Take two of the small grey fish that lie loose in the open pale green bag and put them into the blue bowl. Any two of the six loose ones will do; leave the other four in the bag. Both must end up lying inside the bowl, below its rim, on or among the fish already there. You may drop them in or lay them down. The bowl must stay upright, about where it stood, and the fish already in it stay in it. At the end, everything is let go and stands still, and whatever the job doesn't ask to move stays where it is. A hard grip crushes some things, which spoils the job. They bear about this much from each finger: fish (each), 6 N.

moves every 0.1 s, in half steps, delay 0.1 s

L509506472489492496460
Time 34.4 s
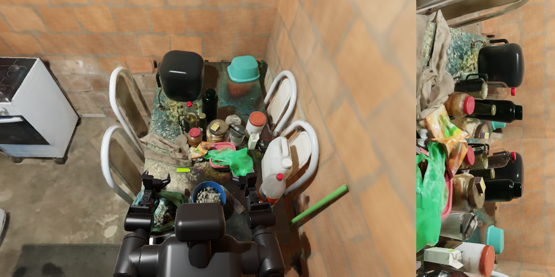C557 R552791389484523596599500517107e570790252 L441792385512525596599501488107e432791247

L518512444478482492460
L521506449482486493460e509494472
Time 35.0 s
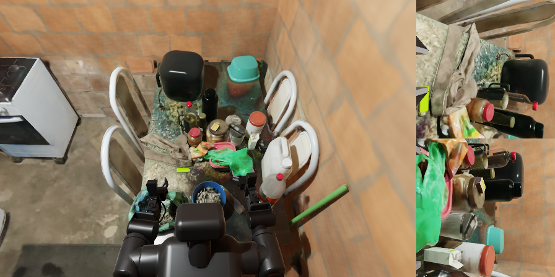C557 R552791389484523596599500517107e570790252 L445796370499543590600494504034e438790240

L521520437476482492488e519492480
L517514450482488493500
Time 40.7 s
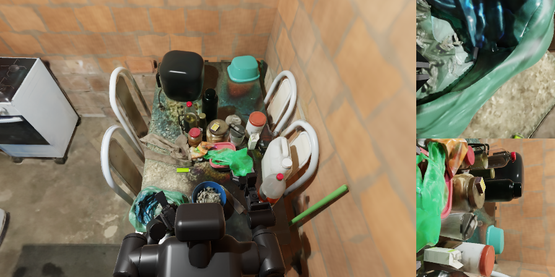C557 R552791389484523596599500517107e570790252 L452835344479586546584491554008e423789245

hold
hold
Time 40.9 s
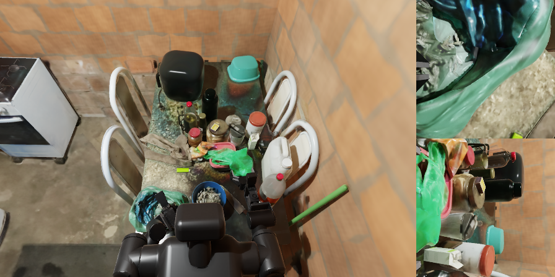C557 R552791389484523596599500517107e570790252 L452834344479586546584491554008e423789245

hold
L505468493499510492500
L512438488497518486500
L524416498499520486500
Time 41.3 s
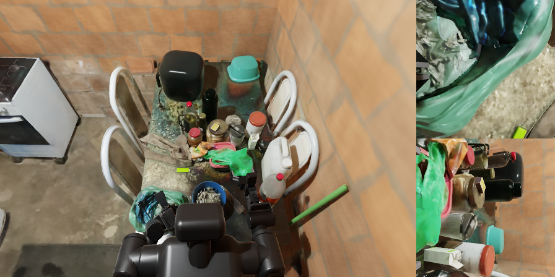C557 R552791389484523596599500517107e570790252 L454830342486588545586488550008e421788245

L543410500499520484500
L556430516501516486500
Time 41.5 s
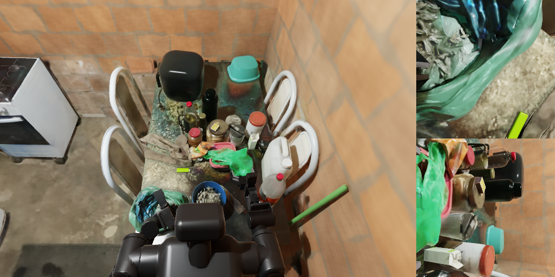C557 R552791389484523596599500517107e570790252 L456825341492589544588486545008e419788246

L562458525502514487500
L565474523499516492500
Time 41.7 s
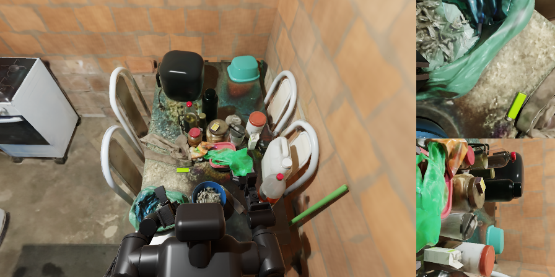C557 R552791389484523596599500517107e570790252 L464816343502589545589477540008e413787254

L560482528499518496500e445474612
L561484532503518493500e511504569
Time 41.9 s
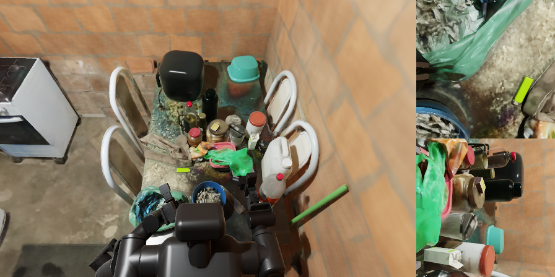C557 R552791389484523596599500517107e570790252 L471814344508590543590475535008e403783266

L569486530500514488500
L572490526498514488500
